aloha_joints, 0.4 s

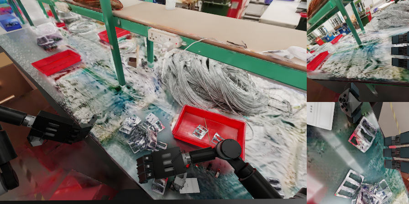R joints 103 -73 -108 -92 -93 -67 99, 246 -31 47, 10 -11 -99, -49 -87 5, 91, tips -112 -48 141, -142 -152 137, -117 -172 136, -92 -192 128. L joints -87 -55 -149 113 -93 -132 -48, 464 420 197, 89 31 -35, 31 -95 -5, 114, tips -111 41 144, -161 174 130, -136 197 129, -109 215 122. Torso joints 28. Base. Camera 41 -2 768, 70 1 -72, 0 -100 -1
[-1.510, -0.952, -2.603, 1.973, -1.630, -2.296, -0.844, 1.00, -0.111, 0.041, 0.144, -0.161, 0.174, 0.130, -0.136, 0.197, 0.129, -0.109, 0.215, 0.122, 1.801, -1.274, -1.877, -1.601, -1.627, -1.165, 1.721, 0.80, -0.112, -0.048, 0.141, -0.142, -0.152, 0.137, -0.117, -0.172, 0.136, -0.092, -0.192, 0.128, 0.028, 0.000, 0.000, 0.000]

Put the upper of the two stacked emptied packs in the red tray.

[-1.510, -0.952, -2.603, 1.973, -1.630, -2.296, -0.844, 1.00, -0.112, 0.041, 0.144, -0.161, 0.174, 0.130, -0.136, 0.197, 0.129, -0.109, 0.215, 0.122, 1.772, -1.278, -1.877, -1.520, -1.591, -1.131, 1.606, 0.79, -0.112, -0.048, 0.141, -0.141, -0.150, 0.133, -0.117, -0.172, 0.136, -0.092, -0.192, 0.128, 0.028, 0.000, 0.000, 0.000]
